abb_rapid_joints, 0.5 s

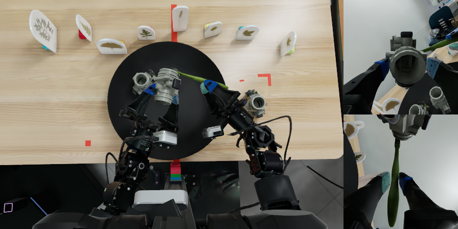R joints -6 20 -11 71 -50 -31 52, 298 -81 207, 68 70 21, -3 -27 96, 13. L joints 23 -8 21 97 37 17 -26, 274 20 245, 88 -42 21, -21 -75 -62, 59. Camera 146 1 850, 12 1 -99, -2 -100 -1
T_ROB_R: MoveAbsJ [-6.2,20.5,-11.1,70.8,-50.4,-30.7,51.9], vmax, fine, tool0;
T_ROB_R: g_MoveTo 13.3;
T_ROB_L: MoveAbsJ [23.2,-7.7,21.1,97.2,37.4,16.9,-25.8], vmax, fine, tool0;
T_ROB_L: g_MoveTo 58.9;

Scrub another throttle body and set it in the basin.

T_ROB_R: MoveAbsJ [-5.4,14.9,-10.0,75.5,-58.0,-25.4,48.2], vmax, fine, tool0;
T_ROB_R: g_MoveTo 0.0;
T_ROB_L: g_MoveTo 18.0;
